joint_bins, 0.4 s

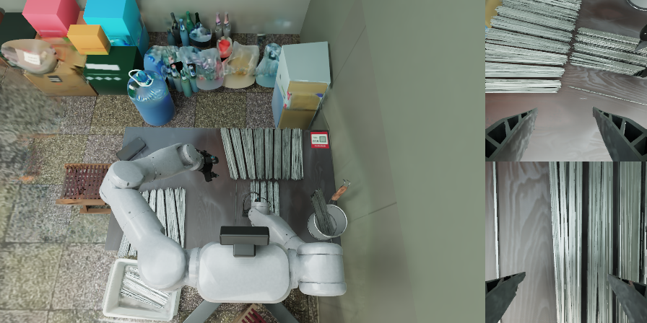R joints -89 -78 46 -69 63 34 -45, 263 -66 65, 16 1 -99, -3 -100 -1, 82. L joints 7 -52 42 -77 -62 9 -25, 430 128 263, 11 -45 -89, -97 -24 0, 56. Camera -12 11 1540, 36 0 -93, 1 -100 1

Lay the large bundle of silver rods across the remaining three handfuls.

129 129 126 129 126 130 129 255 128 128 128 128 128 128 128 173
